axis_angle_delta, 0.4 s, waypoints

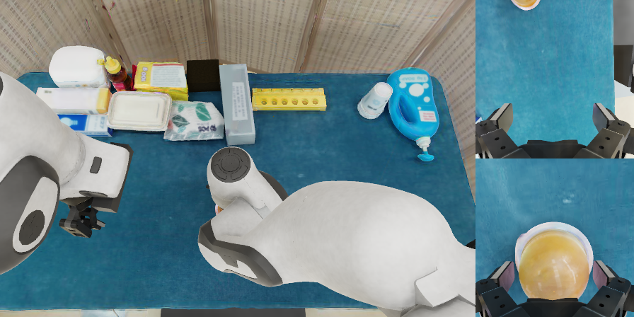R 400 37 25, 0 1 -100, -100 0 0, 83. L 329 249 306, -2 1 -100, -100 1 2, 85. Camera 223 5 853, 36 3 -93, 11 -99 1

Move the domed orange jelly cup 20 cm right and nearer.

right position: 0.0 0.0 0.1; rotation: -0.96 0.29 0.01 0.6; gripper: 2.4
